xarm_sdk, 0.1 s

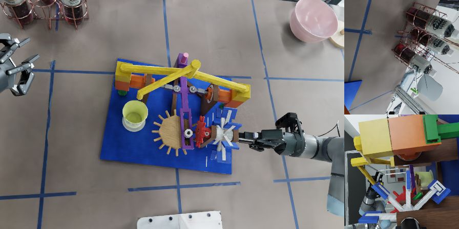R 329 -196 125, 17 99 -1, -10 1 -99, 29. L 505 381 283, 79 -37 -49, 61 37 70, 35. Camera 152 199 850, 32 -22 -92, -8 -98 20
right.set_servo_cartesian([329.0, -196.5, 125.2, -90.3, 6.0, -9.7])
right.set_gripper_position(283)
left.set_servo_cartesian([505.4, 381.3, 283.2, 124.7, 31.4, 84.5])
left.set_gripper_position(344)

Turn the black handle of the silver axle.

right.set_servo_cartesian([329.0, -196.5, 125.3, -90.4, 6.0, -9.7])
right.set_gripper_position(47)
left.set_servo_cartesian([505.4, 381.3, 283.1, 124.7, 31.4, 84.5])
left.set_gripper_position(346)
